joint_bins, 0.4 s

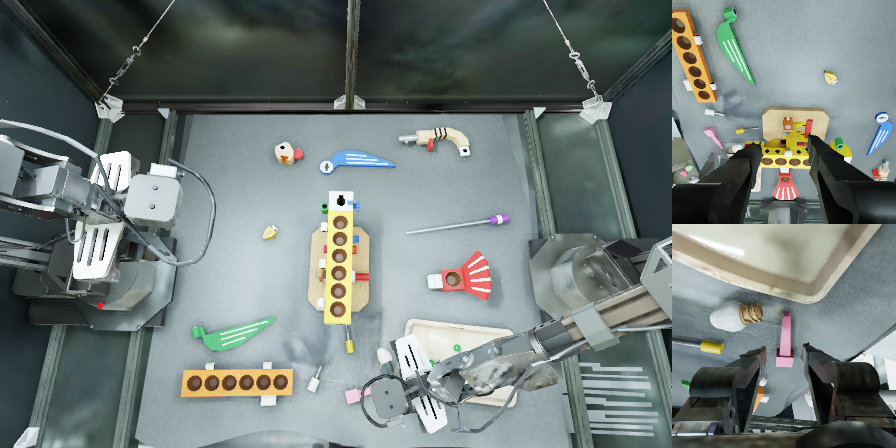R joints 28 12 31 -23 17 31, -199 -62 43, -15 51 -85, -95 -31 -2, 30. L joints 0 -38 18 0 92 -1, 3 272 314, -1 -31 -95, 100 0 -1, 32. Camera -146 29 828, 32 1 -95, 1 -100 0

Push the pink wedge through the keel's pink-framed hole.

128 141 123 111 122 148 119 128 128 128 128 128 128 137
